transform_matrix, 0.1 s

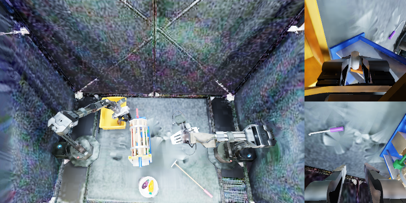R 54 -154 240, 33 11 -94, -35 94 -1, 30. L 190 158 92, -26 -67 -70, 8 -73 67, 16. Camera -225 -6 1236, 45 2 -89, 2 -100 -1
right matrix: -0.877 -0.350 0.330 0.054 -0.333 0.937 0.111 -0.154 -0.347 -0.012 -0.938 0.240; gripper: 0.030
left matrix: 0.963 0.076 -0.260 0.190 -0.122 -0.734 -0.668 0.158 -0.241 0.675 -0.698 0.092; gripper: 0.016

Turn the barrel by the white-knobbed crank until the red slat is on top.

right matrix: -0.877 -0.350 0.330 0.054 -0.332 0.937 0.111 -0.154 -0.348 -0.012 -0.938 0.240
left matrix: 0.965 0.068 -0.255 0.193 -0.124 -0.734 -0.667 0.139 -0.233 0.675 -0.700 0.090; gripper: 0.000
